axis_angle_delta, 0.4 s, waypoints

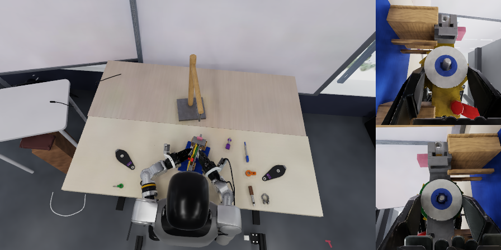R 288 -45 85, 82 57 -3, -4 0 -100, 50. L 296 3 86, 56 -83 -2, 4 0 100, 49. Camera -91 8 1041, 49 1 -87, 7 -100 2

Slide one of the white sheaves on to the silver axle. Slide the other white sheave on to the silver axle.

right position: -0.1 0.0 0.0; rotation: 0.16 0.34 -0.93 0.2; gripper: 3.8
left position: -0.2 -0.4 0.0; rotation: 0.34 0.13 -0.93 0.1; gripper: 2.0
